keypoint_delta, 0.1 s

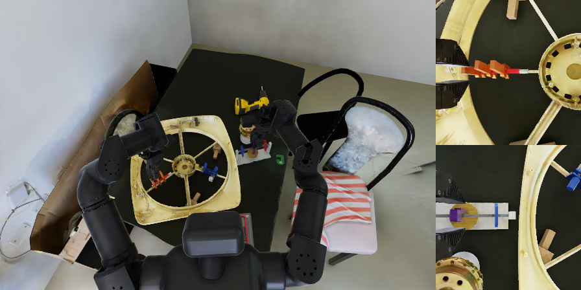R 168 1055 736, -17 98 -5, -25 1 97, 36. L -321 1033 542, -20 96 -19, 65 -2 -76, 20. Camera 1185, -1 82 57, 100 2 0

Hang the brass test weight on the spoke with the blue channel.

R500504499501500496499501505 L499499500497501504503500497
